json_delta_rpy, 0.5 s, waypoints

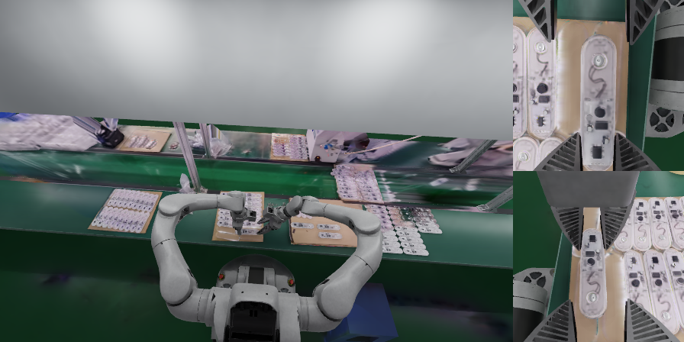R 464 -2 94, -2 58 -81, 100 4 0, 54. L 451 111 64, -1 0 -100, -100 -5 1, 33. Camera -99 -4 1255, 65 3 -76, 7 -100 2

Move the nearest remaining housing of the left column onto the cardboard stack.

{"right": {"position": {"x": -4.2, "y": 18.0, "z": -24.3}, "rotation": {"roll": -0.3, "pitch": 0.3, "yaw": -0.8}, "grip": 0.47}, "left": {"position": {"x": 5.9, "y": -2.4, "z": 4.0}, "rotation": {"roll": -0.2, "pitch": -0.9, "yaw": -0.2}, "grip": 0.21}}
